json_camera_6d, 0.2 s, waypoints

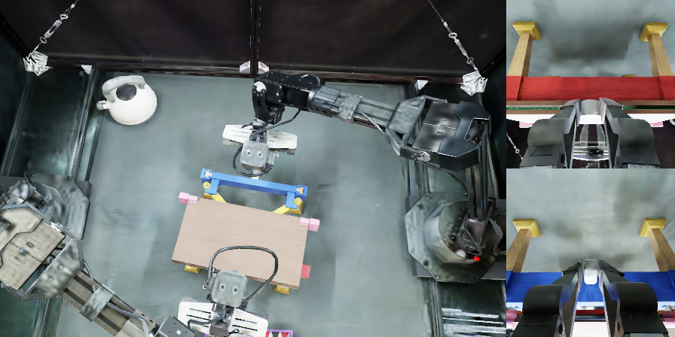R 7 11 872, -10 77 63, 98 17 -5, 14. L -40 224 753, 13 -38 92, -98 -20 6, 20. Camera 924, 1 -35 -94
{"right": {"position": [0.007, 0.011, 0.872], "rotation": [0.145, -0.612, 0.778, 0.985, 0.165, -0.054], "gripper": 0.014}, "left": {"position": [-0.040, 0.224, 0.753], "rotation": [-0.161, 0.904, 0.395, -0.978, -0.199, 0.059], "gripper": 0.020}}

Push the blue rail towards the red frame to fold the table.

{"right": {"position": [0.018, -0.031, 0.886], "rotation": [0.166, -0.615, 0.771, 0.980, 0.190, -0.059], "gripper": 0.000}, "left": {"position": [-0.040, 0.224, 0.753], "rotation": [-0.160, 0.905, 0.395, -0.978, -0.198, 0.058], "gripper": 0.000}}
